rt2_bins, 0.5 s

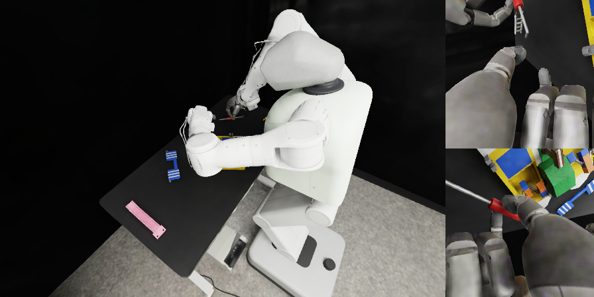R 427 -151 189, -3 15 -99, -73 67 12, 9, tips -40 -87 193, -40 -103 194, -24 -79 96, -4 -83 91, 16 -88 80. L 503 -50 211, -27 -80 -54, 72 21 -66, 32, tips -45 74 197, -45 115 197, -25 76 100, -5 79 94, 14 83 85. Camera -22 656 935, 36 -57 -74, -84 -54 0

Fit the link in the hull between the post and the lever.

0 114 130 138 146 131 84 255 128 128 128 128 128 128 128 128 128 128 128 128 128 128 128 110 131 140 130 163 163 168 128 128 128 128 128 128 128 128 128 128 128 128 128 128 128
